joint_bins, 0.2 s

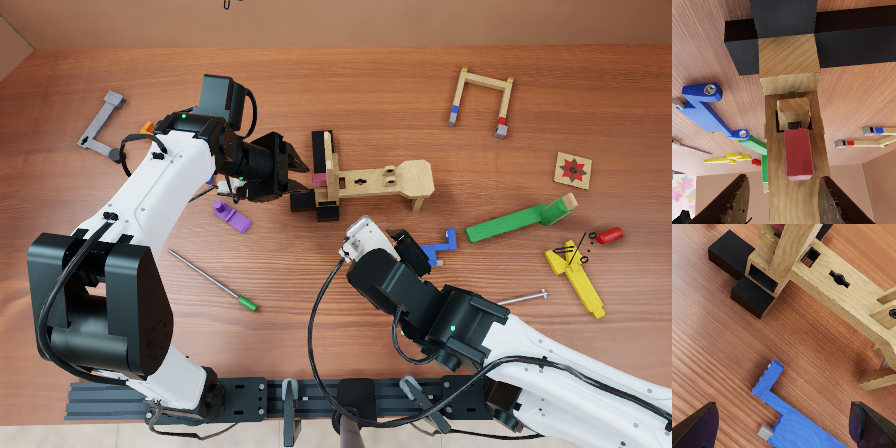R joints 56 69 37 -19 26 4, 234 -35 134, 68 22 -70, 56 -77 30, 66. L joints -9 105 76 -47 40 -101, 359 86 132, 8 -67 -74, 99 1 10, 35. Camera 62 30 787, 31 0 -95, -1 -100 0

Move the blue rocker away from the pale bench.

113 132 133 114 110 100 181 127 113 114 139 118 146 97
